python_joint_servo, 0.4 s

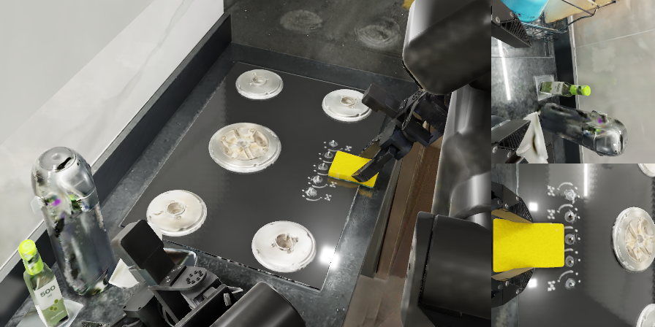R joints 56 -27 -30 -129 -38 44 3, 206 -433 23, 51 -2 -86, -3 -100 1, 69. L joints -1 20 8 -143 46 81 21, 479 212 238, 80 -16 -58, -19 -98 0, 103. Camera 101 632 1019, 25 -68 -69, -94 -34 0
right.servo_j([0.980, -0.478, -0.521, -2.251, -0.657, 0.772, 0.061])
right.gripper.move(0.069)
left.servo_j([-0.021, 0.341, 0.139, -2.487, 0.811, 1.411, 0.359])
left.gripper.move(0.103)

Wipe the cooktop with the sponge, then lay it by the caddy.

right.servo_j([0.965, -0.435, -0.472, -2.308, -0.634, 0.817, 0.021])
right.gripper.move(0.058)
